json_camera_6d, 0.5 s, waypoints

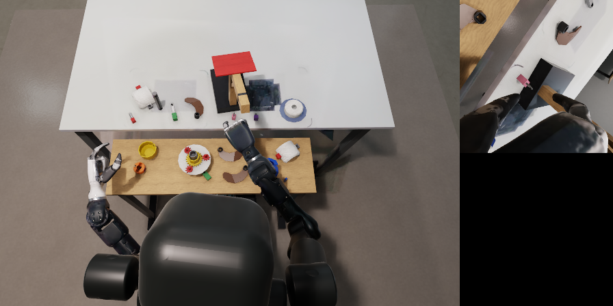R 4 -90 1091, -18 -46 87, -58 -66 -47, 38, tips -1 85 170, 6 143 174, -6 102 117, -26 105 118, -44 107 116. L -389 -10 1019, 63 -77 10, -78 -63 8, 45, tips -6 73 182, -5 139 187, 9 98 122, 27 101 123, 45 104 119. Camera 1085, 0 -37 -93
{"right": {"position": [0.004, -0.090, 1.091], "rotation": [-0.793, 0.591, 0.149, -0.583, -0.664, -0.468], "gripper": 0.038, "thumb": [-0.001, 0.085, 0.170], "index": [0.006, 0.143, 0.174], "middle": [-0.006, 0.102, 0.117], "ring": [-0.026, 0.105, 0.118], "little": [-0.044, 0.107, 0.116]}, "left": {"position": [-0.389, -0.010, 1.019], "rotation": [-0.001, 0.125, 0.992, -0.776, -0.626, 0.078], "gripper": 0.045, "thumb": [-0.006, 0.073, 0.182], "index": [-0.005, 0.139, 0.187], "middle": [0.009, 0.098, 0.122], "ring": [0.027, 0.101, 0.123], "little": [0.045, 0.104, 0.119]}}

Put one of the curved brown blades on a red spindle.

{"right": {"position": [-0.066, -0.104, 1.117], "rotation": [-0.590, 0.705, 0.392, -0.807, -0.518, -0.284], "gripper": 0.035, "thumb": [-0.001, 0.084, 0.170], "index": [0.006, 0.143, 0.174], "middle": [-0.006, 0.102, 0.117], "ring": [-0.026, 0.105, 0.118], "little": [-0.044, 0.107, 0.116]}, "left": {"position": [-0.394, -0.011, 1.017], "rotation": [0.013, 0.123, 0.992, -0.783, -0.616, 0.087], "gripper": 0.052, "thumb": [-0.006, 0.073, 0.182], "index": [-0.005, 0.139, 0.187], "middle": [0.009, 0.098, 0.122], "ring": [0.027, 0.101, 0.123], "little": [0.045, 0.104, 0.119]}}
